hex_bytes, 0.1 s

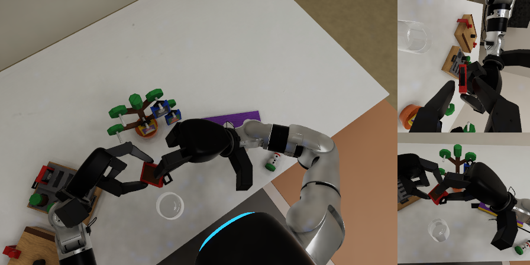R -87 577 107, -83 46 -33, -39 -89 -25, 27, tips -4 80 145, 1 125 143, -47 55 75. L -121 589 109, 91 40 -9, 25 -36 90, 43, tips 13 76 135, 14 136 133, 55 59 66. Camera 765, -1 95 32, 100 1 0

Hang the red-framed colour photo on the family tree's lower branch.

800800800800800800BA1800800800800800800800800800800800800800800800A43800800800800800800800800800
